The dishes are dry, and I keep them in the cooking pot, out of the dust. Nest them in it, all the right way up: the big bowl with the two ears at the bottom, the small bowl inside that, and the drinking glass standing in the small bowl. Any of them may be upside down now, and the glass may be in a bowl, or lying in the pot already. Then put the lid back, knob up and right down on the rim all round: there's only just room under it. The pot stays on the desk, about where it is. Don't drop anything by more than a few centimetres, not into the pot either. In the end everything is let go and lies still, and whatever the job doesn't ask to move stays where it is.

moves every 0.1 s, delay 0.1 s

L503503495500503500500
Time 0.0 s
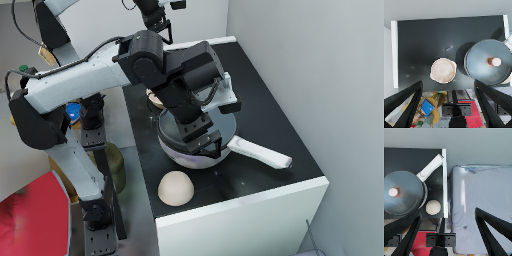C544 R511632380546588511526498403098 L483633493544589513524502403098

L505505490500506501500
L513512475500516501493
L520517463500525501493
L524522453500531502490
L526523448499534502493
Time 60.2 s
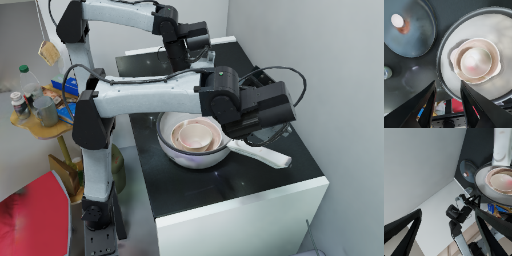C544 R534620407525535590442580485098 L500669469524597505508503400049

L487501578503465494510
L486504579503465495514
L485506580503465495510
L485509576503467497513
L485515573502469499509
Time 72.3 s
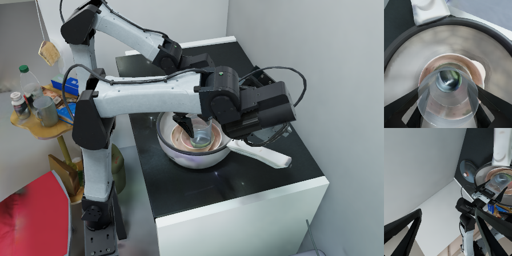C544 R534620407525535590442580485098 L508686440534589469428503431071

L494512502501499504500
L498504501
hold
hold
hold
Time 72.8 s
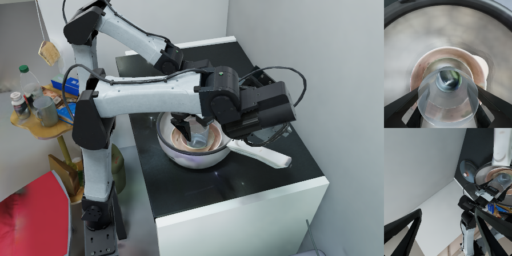C544 R534620407525535590442580485098 L506690441530591470428501430071

hold
L500500500500500500518
L500500500500500500518
L500500500500500500511
hold
hold
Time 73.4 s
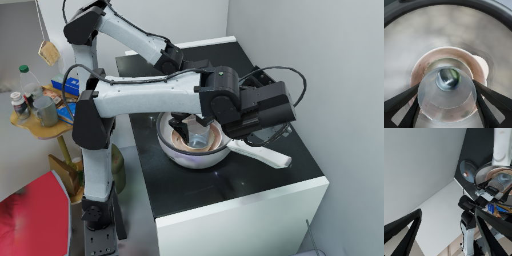C544 R534620407525535590442580485098 L506690441530591471428501430088

hold
L500495500
L500491500
L501476500
L504460499
L512444505500497494500
L515436511499495492500
L523437529499487489496
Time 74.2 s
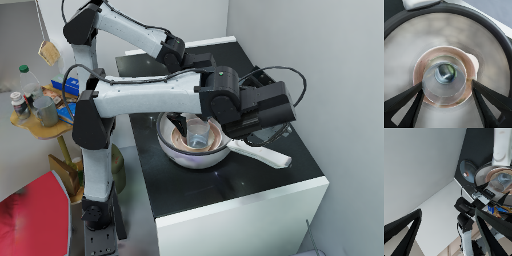C544 R534620407525535590442580485098 L505682441525593471429497430088

L530443546500480487500
L533455563500474489493
L533463571501471490495
L533475573500471493494
L533488571500472497500
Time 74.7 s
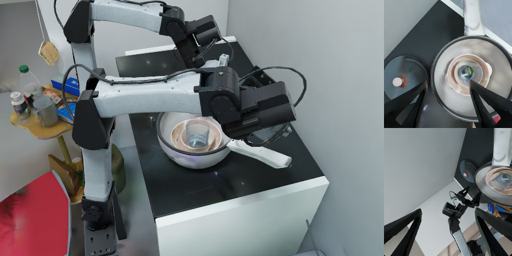C544 R534620407525535590442580485098 L517664460543588480451505413079

L534505571499473501494
L534514572499473503495
L532523573499474504494
L531528572499475504500
L529532567499477504495
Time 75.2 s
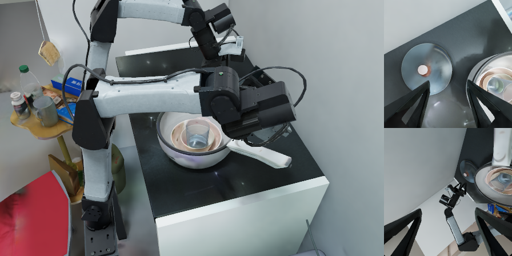C544 R534620407525535590442580485098 L530670487544590494483501401070

L527534563500479503500
L520525550500484502500
L514517538501488501500
L509504525501492499500
L505497516502495499500
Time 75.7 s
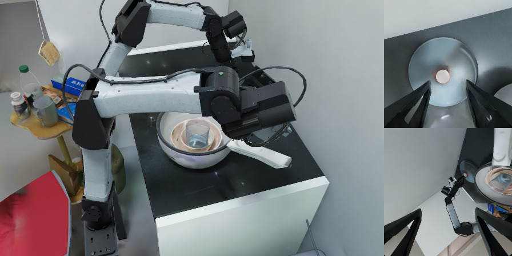C544 R534620407525535590442580485098 L538684504538592501504499400066

L503495513502497498500
L502496512502497499500
L501497511
L502497511
L501498510
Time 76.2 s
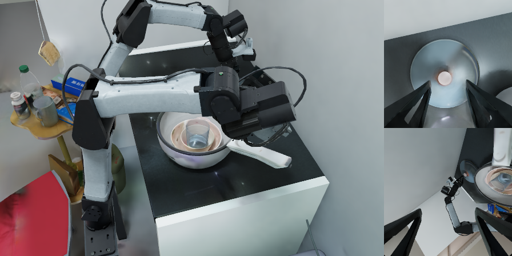C544 R534620407525535590442580485098 L540683506539592502506499400066

L500499507
L500501503
hold
hold
hold
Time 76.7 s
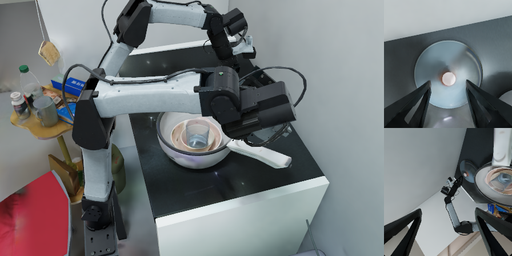C544 R534620407525535590442580485098 L540683508540592503508500400066

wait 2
L499506499
L499512498499501500500
L499525497
L496540495
L493544494498501503500
L492543494497501503500
L492531495498501503500
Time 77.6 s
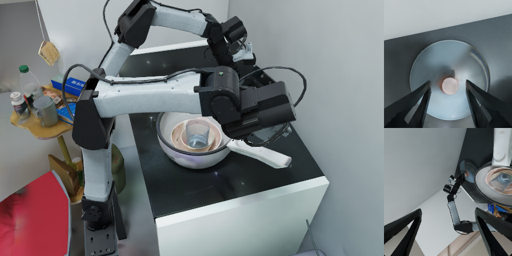C544 R534620407525535590442580485098 L541692509542591504508501400066

L493522495498501503500
L494514495
L495511496
L494511495
L494511495
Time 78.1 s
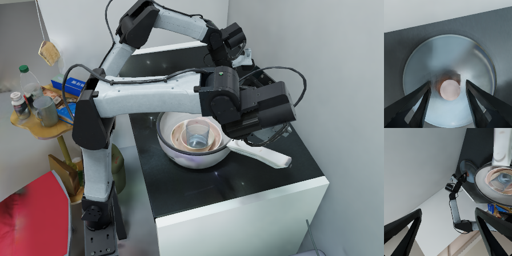C544 R534620407525535590442580485098 L541696508541591504508501400066

L494511495
L494510495
L496507496
L498503497
L500501498
L500501498
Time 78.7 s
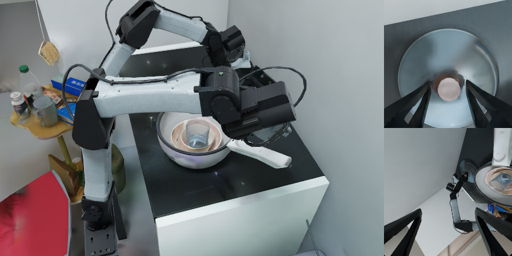C544 R534620407525535590442580485098 L539698508539592503508500400066

hold
hold
hold
hold
hold
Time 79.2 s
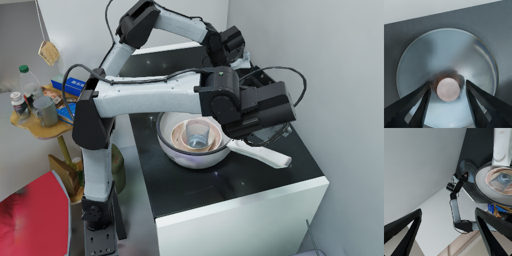C544 R534620407525535590442580485098 L539699507540592503507500400066

L500499500500500500460
L500500500500500500460
L500500500500500500473
L500499500500500500483
L500499500500500500483
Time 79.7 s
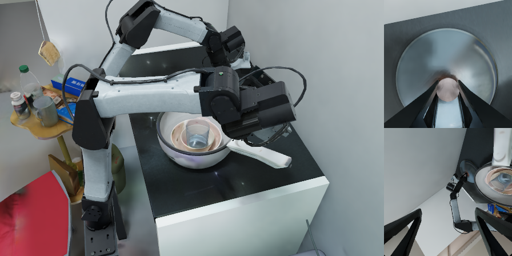C544 R534620407525535590442580485098 L539699507540592502507499400035

L500499500500500500483
L500493500
L500486500
L500467499501501498490
L501447498502502495490
L502426495505503490490
L504406492507505484490
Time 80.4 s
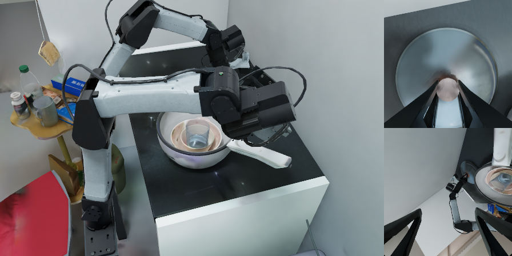C544 R534620407525535590442580485098 L535697506533594500507497400035

L506388487509508478490
L504377480510510475490
L496388463509517478490
L488404448508522482490
L479429435506528488490
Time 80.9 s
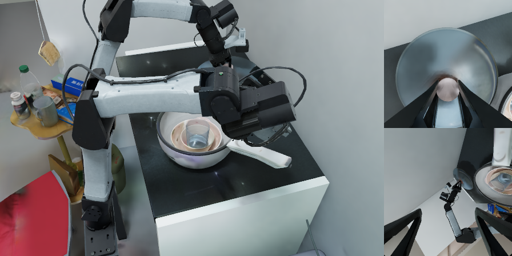C544 R534620407525535590442580485098 L533670500547588502497504400035

L472450427504532493490
L467469424503534498490
L467478423502536499490
L466483423501537499490
L466484424500538499490
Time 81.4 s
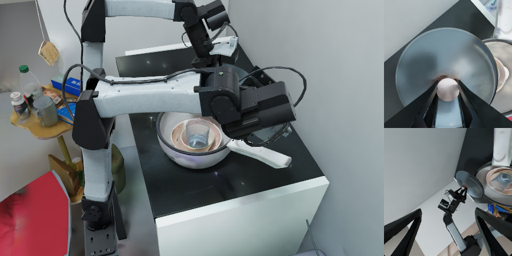C544 R534620407525535590442580485098 L521663472540590485458503409035

L468485429499537499490
L470487434498535499490
L477492448497529497490
L481497459497523496490
L488497475497515495490
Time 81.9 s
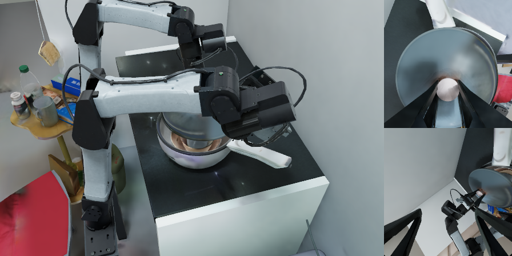C544 R534620407525535590442580485098 L508667447520593470424496436035

L495493486497509493490
L499486491497505492490
L500482493497503493490
L499482493497503494490
L500482493497503494490
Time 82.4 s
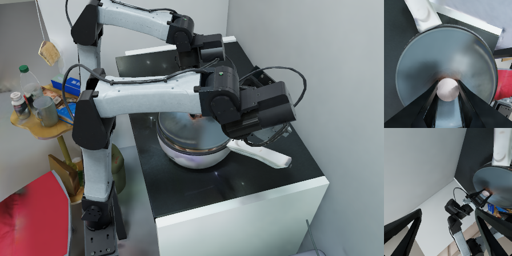C544 R534620407525535590442580485098 L506671444517593469419496442035

L500482493497502494490
L500482493497502494490
L500482494497502494490
L500485495498502495490
L501491497499501497490
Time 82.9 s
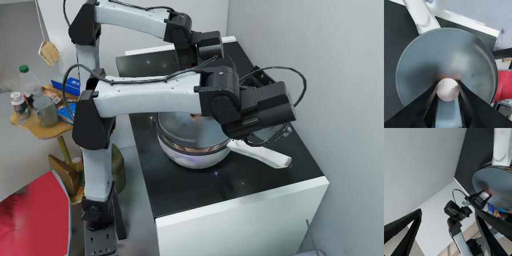C544 R534620407525535590442580485098 L506668443520592467418497443035

L501496498
L502498500
L502498500
L502498500
L502498501
L502498501
L502498500
L502498500
L502498501
L502499501
hold
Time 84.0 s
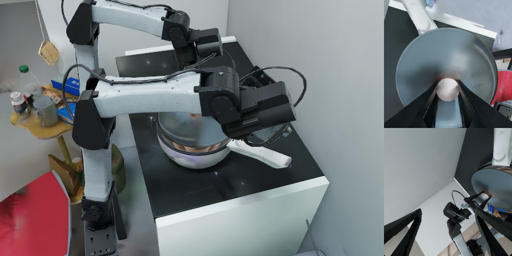C544 R534620407525535590442580485098 L506666442521592466417498444035

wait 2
L500503501
L499506502
L498511504
L495516505
L492520504500499503490
L490521503500500504490
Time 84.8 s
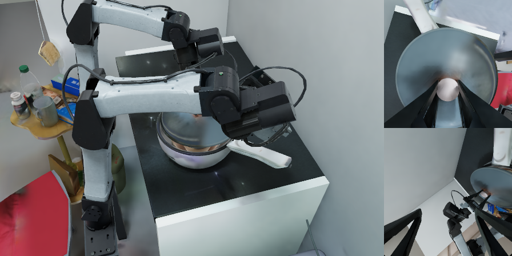C544 R534620407525535590442580485098 L508668442524591466417501444035

L492518503500500504490
L492515503500500503490
L492513503500500503490
L491512503500500504490
L491510503500500504490
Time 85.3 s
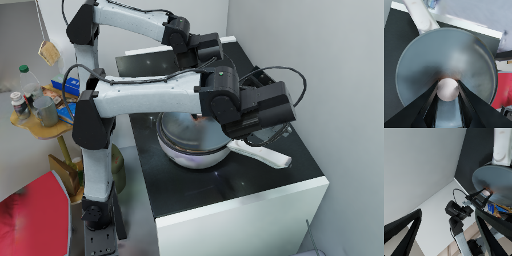C544 R534620407525535590442580485098 L508670442524591466417501444035

L492510503500500504490
L492510503500500504490
L493509503500500503490
L495506503
L497502502
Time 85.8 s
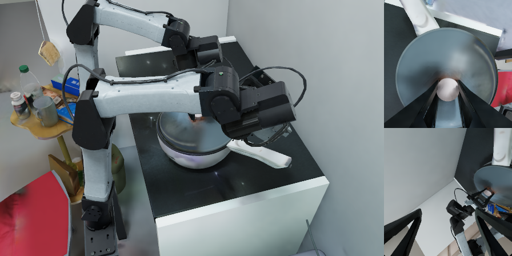C544 R534620407525535590442580485098 L506672442522591466417499444035

L498503502
L498503502
L498503502
L499503502
L499503502
